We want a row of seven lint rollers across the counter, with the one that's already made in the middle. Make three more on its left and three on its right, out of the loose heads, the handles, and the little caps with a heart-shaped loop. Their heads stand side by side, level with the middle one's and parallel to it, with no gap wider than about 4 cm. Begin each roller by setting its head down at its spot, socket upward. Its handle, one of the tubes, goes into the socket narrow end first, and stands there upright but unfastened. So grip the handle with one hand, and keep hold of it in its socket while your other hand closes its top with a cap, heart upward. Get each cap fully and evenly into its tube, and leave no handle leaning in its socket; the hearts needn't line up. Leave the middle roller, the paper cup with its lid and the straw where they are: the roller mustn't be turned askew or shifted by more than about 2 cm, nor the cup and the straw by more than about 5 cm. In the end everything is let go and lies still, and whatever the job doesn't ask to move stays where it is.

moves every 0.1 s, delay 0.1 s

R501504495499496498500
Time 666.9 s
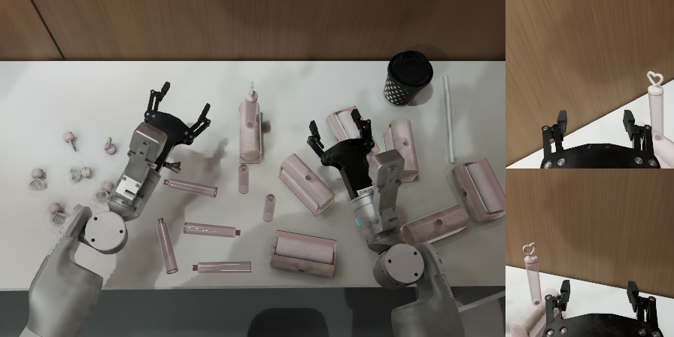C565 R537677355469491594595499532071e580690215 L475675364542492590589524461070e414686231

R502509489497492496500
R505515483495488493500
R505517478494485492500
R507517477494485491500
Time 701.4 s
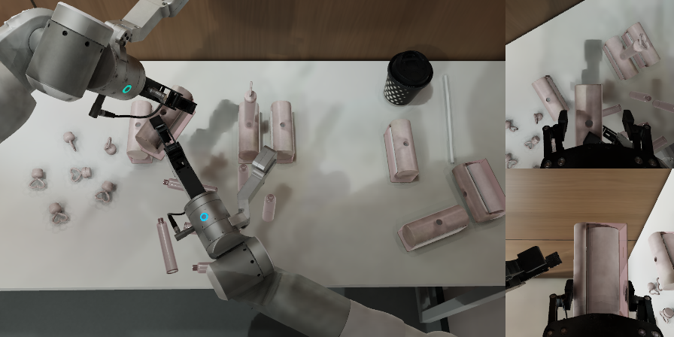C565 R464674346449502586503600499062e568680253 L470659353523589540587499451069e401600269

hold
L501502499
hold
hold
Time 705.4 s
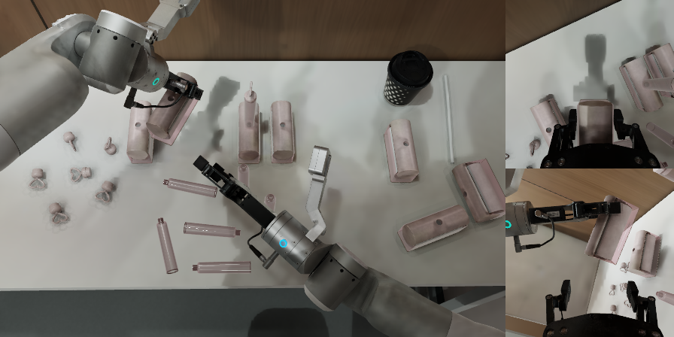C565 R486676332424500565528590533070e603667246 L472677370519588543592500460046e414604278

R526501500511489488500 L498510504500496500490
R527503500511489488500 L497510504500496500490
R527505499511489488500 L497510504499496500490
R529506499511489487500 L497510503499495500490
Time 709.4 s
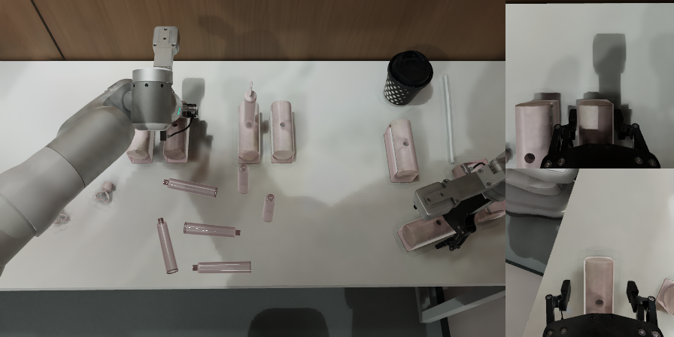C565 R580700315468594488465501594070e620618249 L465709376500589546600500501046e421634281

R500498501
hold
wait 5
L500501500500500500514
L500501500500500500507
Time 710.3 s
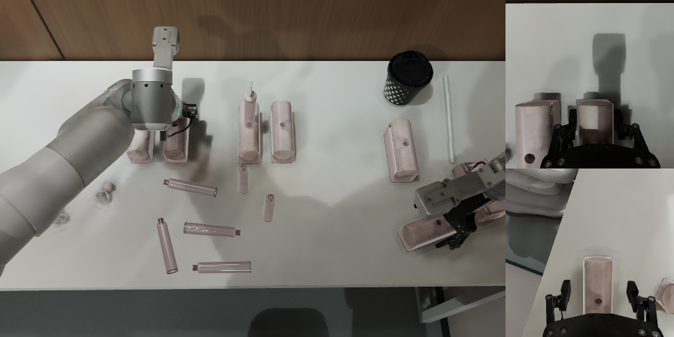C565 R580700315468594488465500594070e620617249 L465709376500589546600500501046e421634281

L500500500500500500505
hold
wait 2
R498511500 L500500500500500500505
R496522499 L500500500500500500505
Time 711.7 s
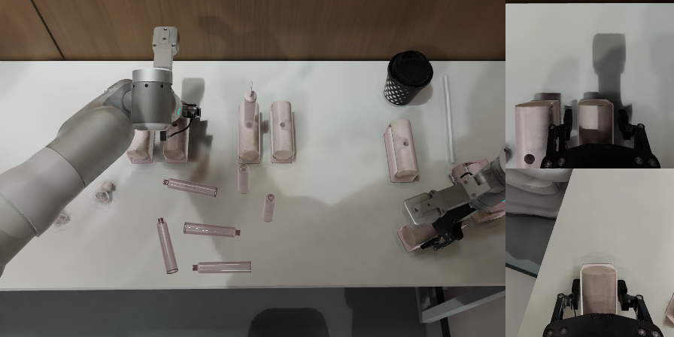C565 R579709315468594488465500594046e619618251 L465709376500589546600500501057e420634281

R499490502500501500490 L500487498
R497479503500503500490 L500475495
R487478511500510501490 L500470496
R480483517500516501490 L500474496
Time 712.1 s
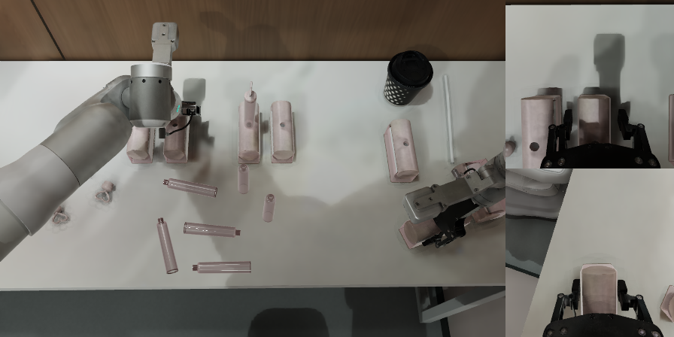C565 R578704316468594489470501595046e619617251 L465704375499589545600500501057e419632281

R477489519500517501490e493490508 L500482496
R476492520501517501490e493490509 L499487498e496505498
R479496519500518500490 L499491499e498508498
R478498517500518501490 L500495498
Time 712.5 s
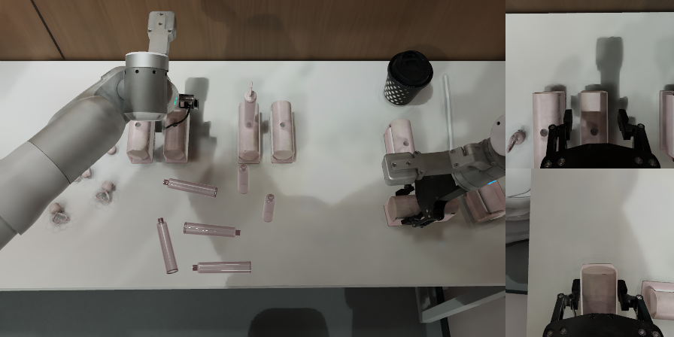C565 R569700324465594498496500600046e617614253 L465697374499589546600501501057e416631280

R477500518500517501490 L499497498
R477503516499517501490 L499497499
R478504516498518501490 L499497499
R479504516498518501490 L499496500
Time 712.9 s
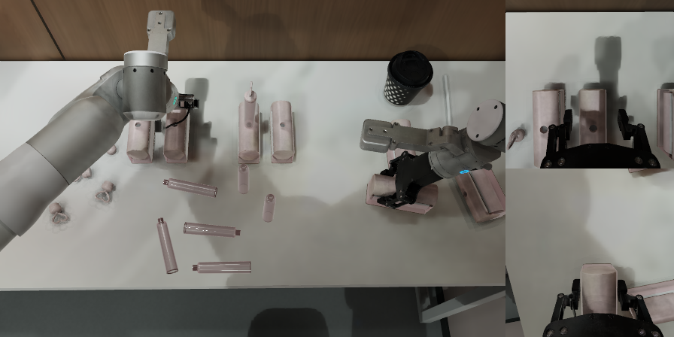C565 R560699334464593510527500596046e614614258 L466696373500589546600500501057e416632280

R479504517499517500490 L499496500
R480504518499518500490 L499496500e500506499
R480504518499518500490 L499497500e500507499
R481504519499518500490
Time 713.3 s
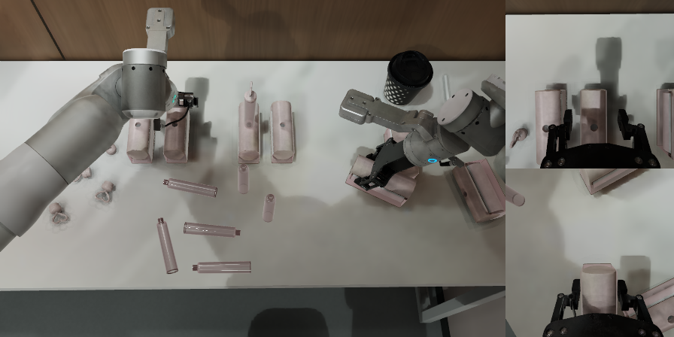C565 R554699342468593518549500587046e610617262 L465694373499589546600500501057e416632280

R481504519499517501490
R482504520499517501490
R484504521498518500490
R484504521498518500490
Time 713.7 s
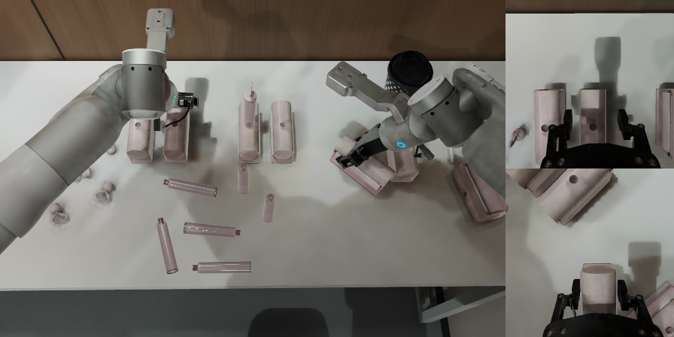C565 R547699353475593526573501568046e603622269 L465695373500589546600500501057e416633280

R484504521499518500490
R485505521499518501490
R485505520498518501490e473503515
R486506519498518500490e470497516 L500499500
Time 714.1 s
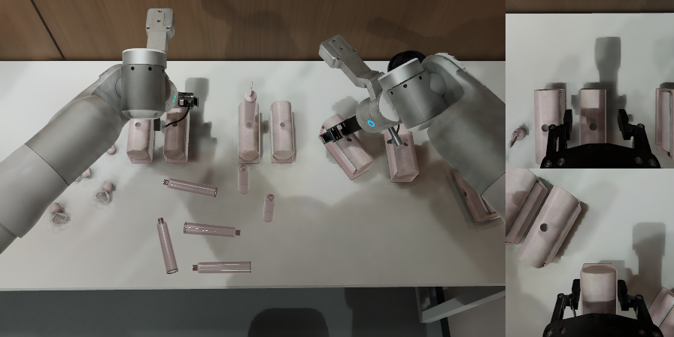C565 R542699361481593531588501548046e595627274 L465694373500589546600500501057e416633280

R489502522499518499490 L500499500
R488501522500518500490
R487506519499518500490
R487512514498517500490
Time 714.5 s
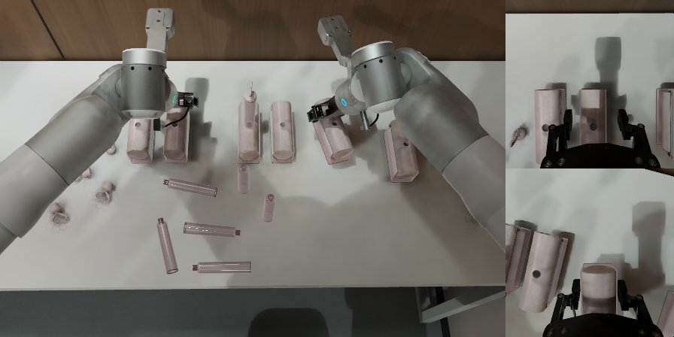C565 R538699372492594535598501520046e582628280 L465694373499589546600500501057e416633280

R492510507499511500490
R494512503499508500490
R495514503499508499490e482505503
R492515501498507500490
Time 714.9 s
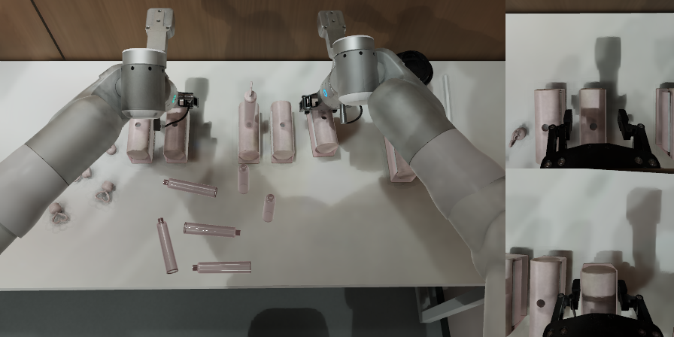C565 R536702375497594535600501506046e574629283 L465694373500589546600500501057e416633280

R496511500499504499490 Le501505499
R500511499 Le501505499
R499512497 L501502499
R500514497
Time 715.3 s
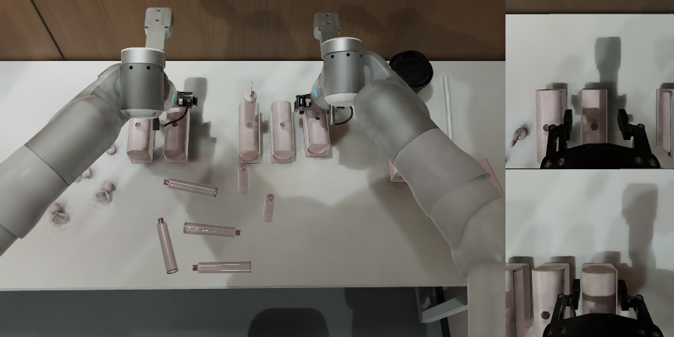C565 R534704376500594535600500501046e570630283 L465694373499589546600500501057e416634280

R499513497
R499513497
R499511497
R499508497
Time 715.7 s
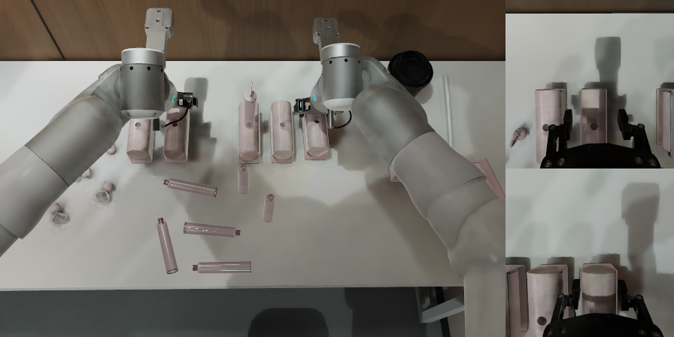C565 R534707376500594535600500501046e569631283 L465694373500589546600500501057e416634280

R499506498
R499505498
R499505497
R499505497
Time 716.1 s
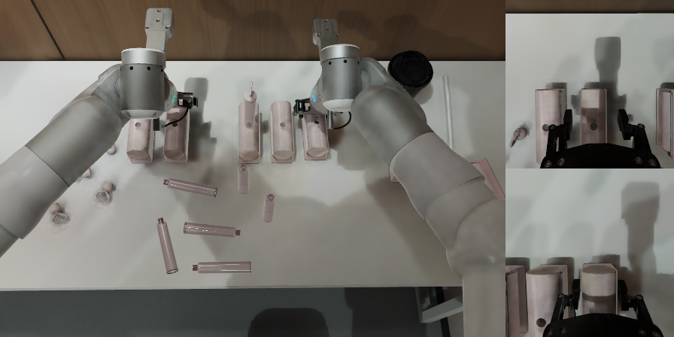C565 R534708376500594535600500501046e569632283 L465694373500589546600500501057e416634280

R499504498
R500502499
hold
hold
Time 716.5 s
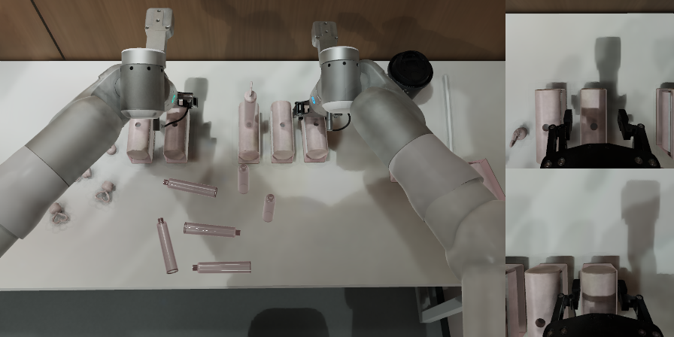C565 R534709376500594534600500501046e568632283 L465694373500589546600500501057e416634280

hold
R500500500499500500514
R500500500499500500507
R500500500500500500505
hold
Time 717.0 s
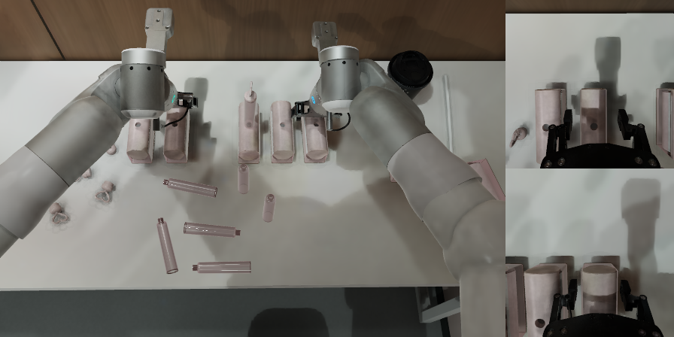C565 R534709376500594534600500501053e568632283 L465694373500589546600500501057e416634280

hold
hold
R500492499
R500484498
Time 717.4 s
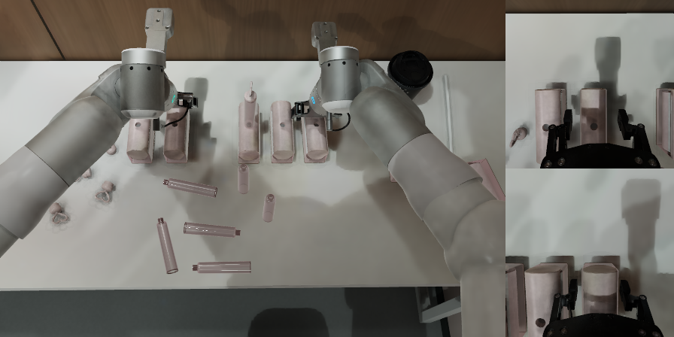C565 R534709375500594533600500501053e570631283 L465694373500589546600500501057e416634280

R502472496
R504464493
R517472492502498502500
R528483493503496502500e542503488
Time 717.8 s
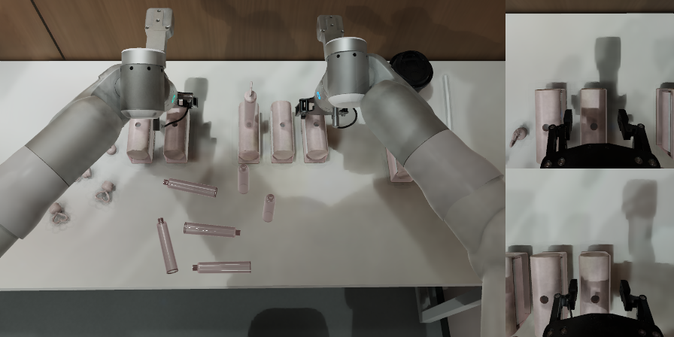C565 R536700372499594533600500501053e576629282 L465694373500589546600500501057e416634280

R529490495503497501500e534506488
R525498490501497502500
R528500487501496501500
R535499487501497501500
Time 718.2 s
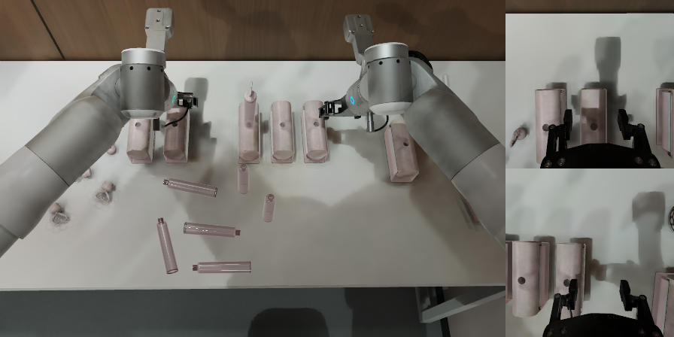C565 R547697369496593536600502506053e589630277 L465694373500589546600500501057e416634280

R519500491
R520500491501498500518
R524500486502496501518
R535501484502497501511
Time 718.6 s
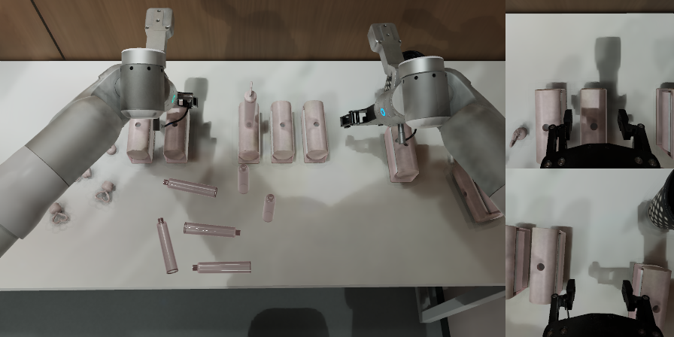C565 R559696363494592539599502511068e601630270 L465694373500589546600500501057e416634280

R520501490
R519502490
R524502485501497500500e521492481
R535503483502498500500e526491475
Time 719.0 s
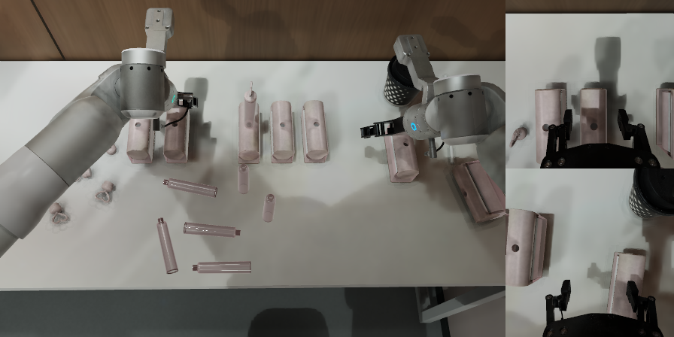C565 R569698357492592539599503514070e609630262 L465694373500589546600500501057e416634280

R520497492
R519496492502499500500
R523498487503497501500
R534500484
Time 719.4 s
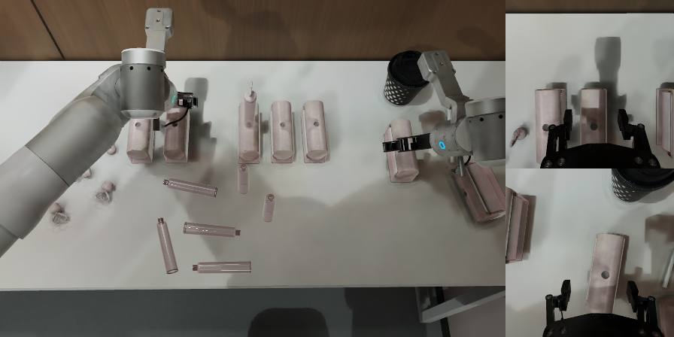C565 R577698353491591541599503516070e616628255 L465694373500589546600500501057e416634280

R519502489
R518504487501499500500
R523505482502497500500
R533506479
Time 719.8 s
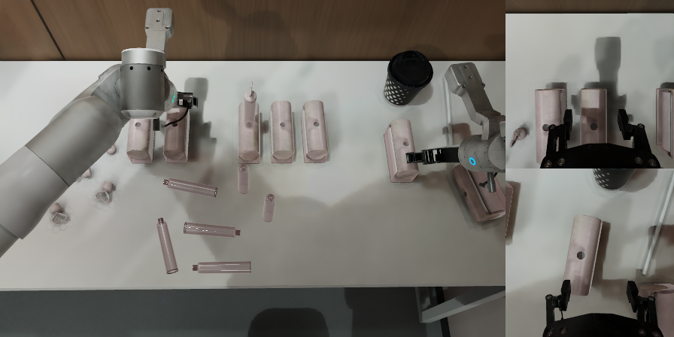C565 R587698348490589543598502518070e621627247 L465694373500589546600500501057e416634280

R518504487
R517504488501499500500
R522505483502498500500
R532508478502499500500
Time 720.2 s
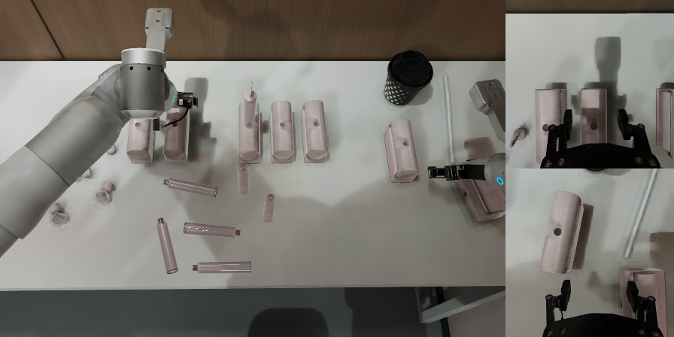C565 R598700341489589545598501520070e626626237 L465694373500589546600500501057e416634280

R517505486
R516506486
R517505485501498500500
R522507484
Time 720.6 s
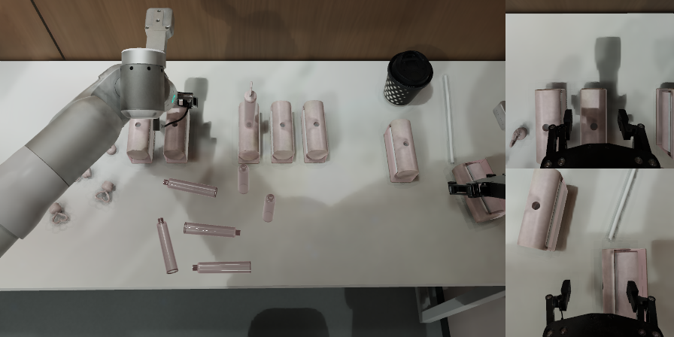C565 R605702335488588547598501522070e628626229 L465694373500589546600500501057e416634280

R516505487501499500500
R508503492
R507503492
R506503493
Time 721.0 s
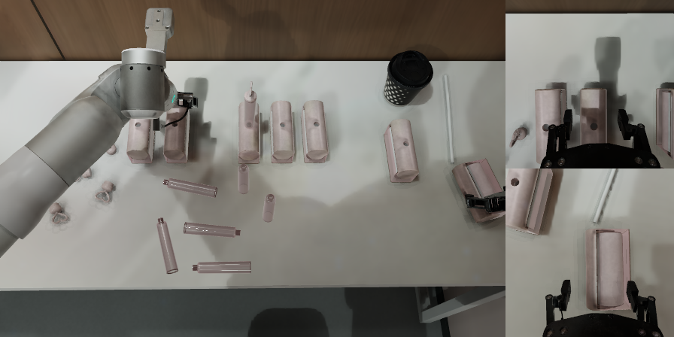C565 R611703330488587548597501523070e629625223 L465694373500589546600500501057e416634280

R508504492
R506503494501499500500
R505502494
R505503494
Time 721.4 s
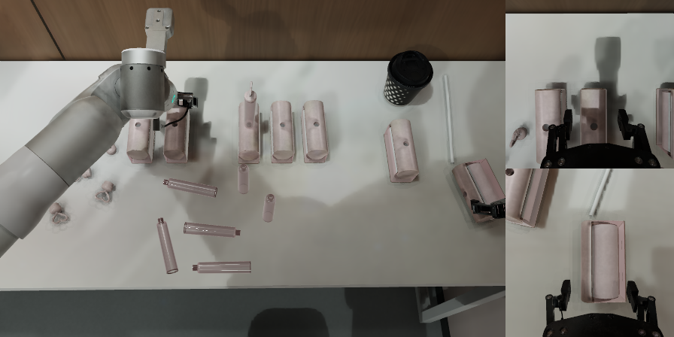C565 R614704328488587548597500523070e630624221 L465694373500589546600500501057e416634280

R504503495
R504502495
R502501497
hold
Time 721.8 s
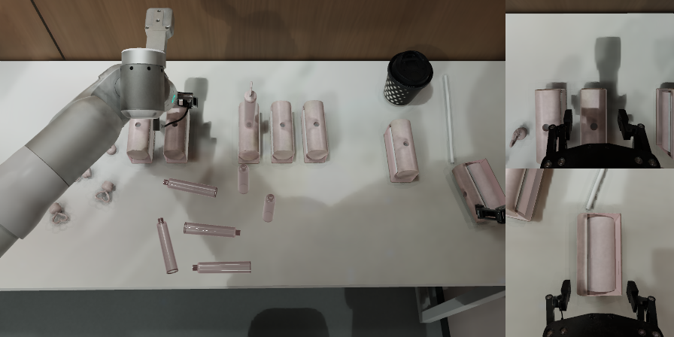C565 R615705327488587548597500523070e630624219 L465694373500589546600500501057e416634280

hold
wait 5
R500511503
R499522505
R499525504
